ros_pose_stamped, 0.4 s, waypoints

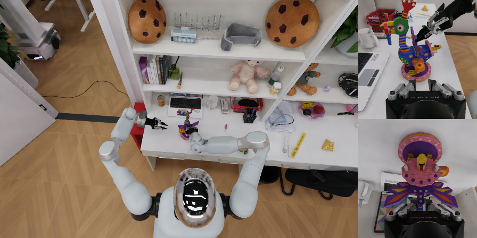R 593 -18 157, 79 18 -58, -22 98 0, 16. L 585 153 141, -1 -83 -55, -100 1 1, 28. Camera -86 42 1442, 49 1 -87, 0 -100 -1
right_pose: {position: {x: 0.5932, y: -0.0176, z: 0.1573}, orientation: {x: -0.099, y: 0.883, z: 0.048, w: 0.455}}
right_gripper: {position: 0.0159}
left_pose: {position: {x: 0.5847, y: 0.1528, z: 0.1413}, orientation: {x: 0.621, y: -0.624, z: 0.330, w: 0.339}}
left_gripper: {position: 0.0275}

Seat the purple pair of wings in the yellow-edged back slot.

right_pose: {position: {x: 0.5915, y: -0.0180, z: 0.1542}, orientation: {x: -0.099, y: 0.885, z: 0.048, w: 0.453}}
right_gripper: {position: 0.0000}
left_pose: {position: {x: 0.5847, y: 0.1530, z: 0.1413}, orientation: {x: 0.621, y: -0.624, z: 0.331, w: 0.339}}
left_gripper: {position: 0.0281}
